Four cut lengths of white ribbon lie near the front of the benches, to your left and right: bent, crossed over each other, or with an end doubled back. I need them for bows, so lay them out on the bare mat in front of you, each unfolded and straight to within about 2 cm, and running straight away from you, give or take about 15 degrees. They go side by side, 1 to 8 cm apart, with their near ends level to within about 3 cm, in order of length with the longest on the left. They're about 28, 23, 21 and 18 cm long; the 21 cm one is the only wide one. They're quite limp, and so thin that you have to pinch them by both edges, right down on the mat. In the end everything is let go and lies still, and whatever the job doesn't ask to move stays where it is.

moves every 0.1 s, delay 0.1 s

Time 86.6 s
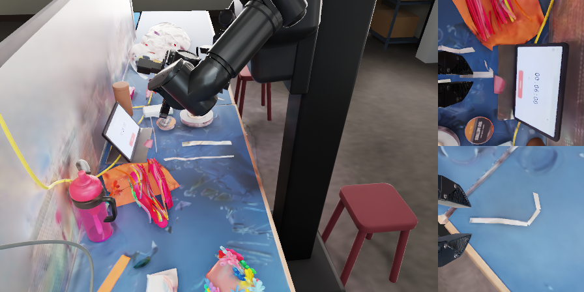C536 R505691635501600499558500581040e548553644 L448660524467593518498480598010e485588428

R498501502 L500502503
R498500501 Le497496500
R498500501 Le497496500
R498500501
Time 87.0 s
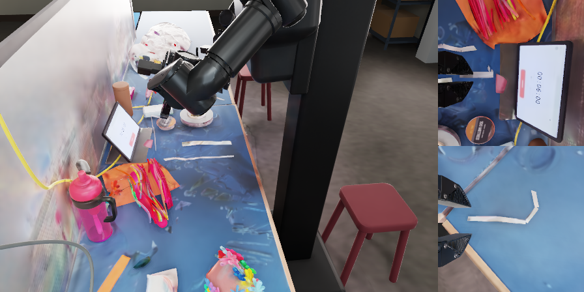C536 R505691636500600499558500581040e548553644 L448662524468593518498480598010e485588430

R498500500 L499498502
R498500500
hold
hold
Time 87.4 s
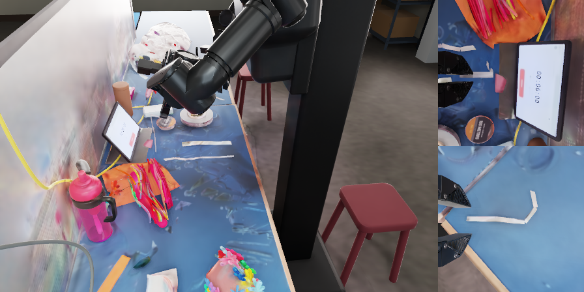C536 R505691636500600500558500581040e548553644 L448661525468593518498480598010e484588430

hold
hold
hold
hold
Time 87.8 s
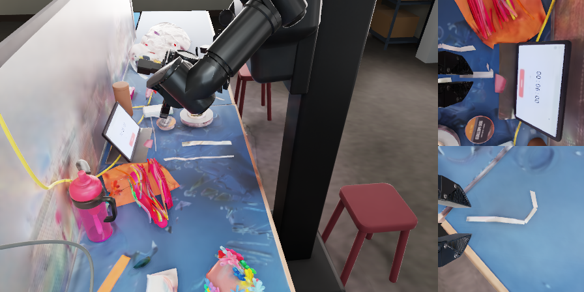C536 R505691636500600500558500581040e548553644 L448661525468593518498480598010e484588430

hold
hold
hold
hold
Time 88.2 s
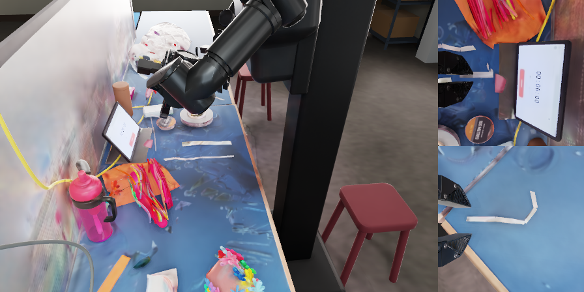C536 R505691636500600500558500581040e548553644 L448661525468593518498480598010e484588430

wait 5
R500504499501501500500 L504501500
R500509499 L507502500500500499500
R501512498 L514504500499500497500
R500512498 L519505499498500496500
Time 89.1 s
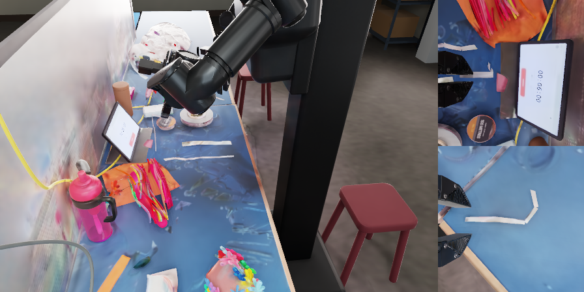C536 R505693636500600500559500581040e547554644 L449661525468593518498480598010e484588430

R500512498500501499495 L529507501498501495500
R499513498500501499495 L535508501498501495500
R499513499500500500493 L538511502498500494500
R499512498500500500495 L538513502497500493500
